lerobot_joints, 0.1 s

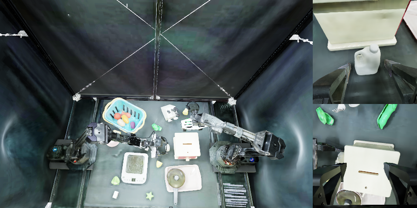R joints -27 -19 26 -2 72 58, 128 -206 220, 11 14 -98, 13 -98 -13, 60. L joints 9 32 25 17 -30 -11, 55 -80 28, -3 -88 -47, -100 2 3, 59. Camera -223 14 1261, 44 -2 -90, 1 -100 3
{"right_j1.pos": -26.5, "right_j2.pos": -19.3, "right_j3.pos": 26.2, "right_j4.pos": -1.7, "right_j5.pos": 71.9, "right_j6.pos": 57.9, "right_grip.pos": 100, "left_j1.pos": 8.9, "left_j2.pos": 32.4, "left_j3.pos": 25.4, "left_j4.pos": 17.0, "left_j5.pos": -30.4, "left_j6.pos": -10.6, "left_grip.pos": 97}

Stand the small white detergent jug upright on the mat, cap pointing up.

{"right_j1.pos": -26.5, "right_j2.pos": -19.3, "right_j3.pos": 26.2, "right_j4.pos": -1.7, "right_j5.pos": 71.9, "right_j6.pos": 57.9, "right_grip.pos": 100, "left_j1.pos": 9.4, "left_j2.pos": 23.2, "left_j3.pos": 30.0, "left_j4.pos": 20.3, "left_j5.pos": -27.4, "left_j6.pos": -14.3, "left_grip.pos": 100}
